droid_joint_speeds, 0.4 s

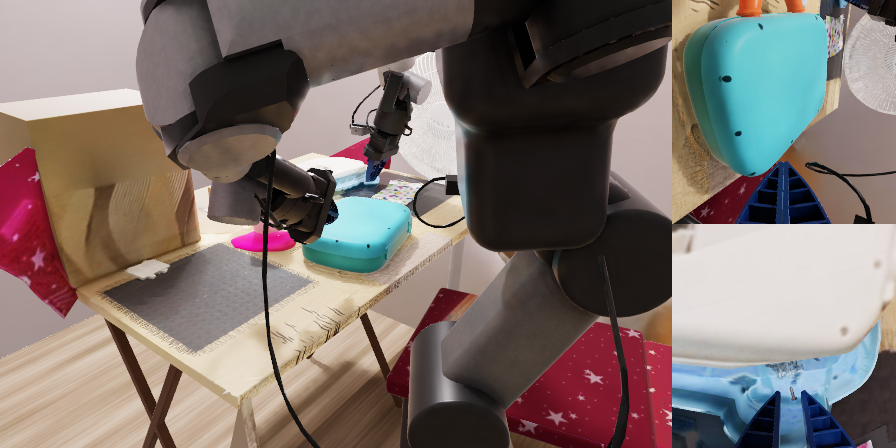R joints 122 -148 -12 -52 -79 -40 1, 197 -698 15, 30 -17 -94, -51 -86 0, 15. L joints -77 31 -100 -87 -22 -26 -77, 224 -163 125, -32 -80 -51, -19 -47 86, 0. Camera 109 638 459, 13 -91 -40, -99 -14 0

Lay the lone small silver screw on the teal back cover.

[0.02, 0.01, -0.01, 0.01, -0.01, -0.02, 0.00, 0.99, 0.00, 0.00, 0.00, 0.00, 0.00, 0.00, 0.00, 1.00]
